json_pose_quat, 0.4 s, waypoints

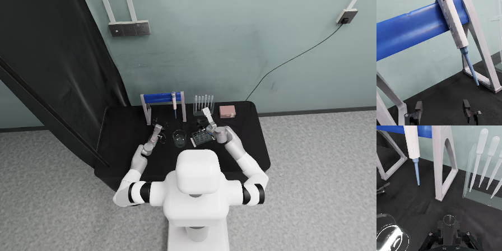R 538 -32 162, 69 48 -54, 53 -84 -8, 17. L 578 240 108, 96 -25 -9, -27 -92 -30, 70. Camera -200 8 1322, 52 2 -85, 1 -100 -2
{"right": {"position": [0.538, -0.032, 0.162], "rotation": [0.167, -0.847, -0.223, -0.452], "gripper": 0.017}, "left": {"position": [0.578, 0.240, 0.108], "rotation": [0.016, -0.711, 0.205, -0.673], "gripper": 0.070}}

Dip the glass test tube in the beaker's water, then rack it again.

{"right": {"position": [0.533, -0.032, 0.187], "rotation": [0.171, -0.825, -0.223, -0.490], "gripper": 0.000}}
